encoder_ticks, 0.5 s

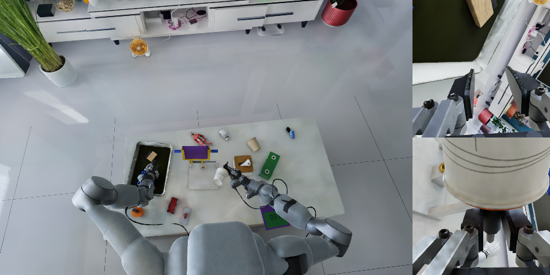R joints -51 36 -26 93 -29 11 11, 465 -99 164, 68 66 -31, 45 -5 89, 20. L joints -23 -47 129 -90 123 7 46, 539 321 113, 81 -15 -57, 58 41 71, 32. Camera 69 29 1474, 42 -2 -91, -7 -100 -1
1465,2454,1748,3101,1719,2171,2179,20,1790,1515,3518,1024,3448,2129,2568,32

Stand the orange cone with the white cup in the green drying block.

1398,2403,1811,3125,1914,2177,2236,0,1790,1515,3518,1024,3448,2129,2568,32
